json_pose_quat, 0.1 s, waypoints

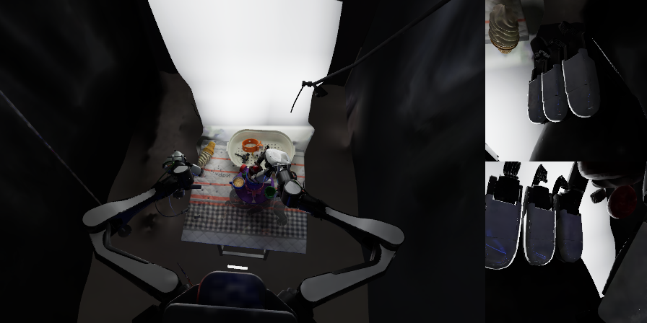R 448 -50 201, 18 84 -51, -98 20 0, 49, tips 34 108 73, 37 33 79, 22 74 7, 37 72 -7, 50 71 -23. L 485 213 112, 39 -56 -73, 59 76 -27, 78, tips 20 -123 81, 20 -19 83, 19 -76 9, 34 -74 0, 49 -77 -18. Camera -94 -8 1162, 52 1 -86, 4 -100 1
{"right": {"position": [0.448, -0.050, 0.201], "rotation": [0.386, -0.548, 0.673, 0.312], "gripper": 0.049, "thumb": [0.034, 0.108, 0.073], "index": [0.037, 0.033, 0.079], "middle": [0.022, 0.074, 0.007], "ring": [0.037, 0.072, -0.007], "little": [0.050, 0.071, -0.023]}, "left": {"position": [0.485, 0.213, 0.112], "rotation": [0.286, 0.254, 0.894, -0.234], "gripper": 0.078, "thumb": [0.020, -0.123, 0.081], "index": [0.020, -0.019, 0.083], "middle": [0.019, -0.076, 0.009], "ring": [0.034, -0.074, 0.000], "little": [0.049, -0.077, -0.018]}}

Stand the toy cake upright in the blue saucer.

{"right": {"position": [0.451, -0.050, 0.192], "rotation": [0.388, -0.551, 0.669, 0.313], "gripper": 0.000}, "left": {"rotation": [0.285, 0.256, 0.893, -0.236], "gripper": 0.075, "index": [0.020, -0.018, 0.083]}}
